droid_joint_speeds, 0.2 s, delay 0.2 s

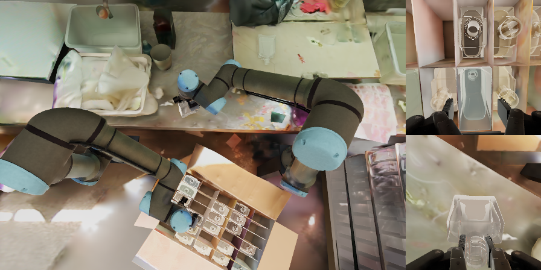R joints 150 -72 98 -131 -100 30, 245 126 167, 26 13 -96, -48 88 -1, 28. L joints 158 -104 -122 -54 89 -177, -290 138 21, 5 18 -98, -91 42 3, 62. Camera -218 11 1063, 30 2 -96, 6 -100 0

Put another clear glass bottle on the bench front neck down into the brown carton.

[0.01, -0.05, -0.08, 0.13, 0.00, 0.01, 1.00, 0.00, 0.07, 0.06, -0.14, 0.00, 0.00, 0.29]
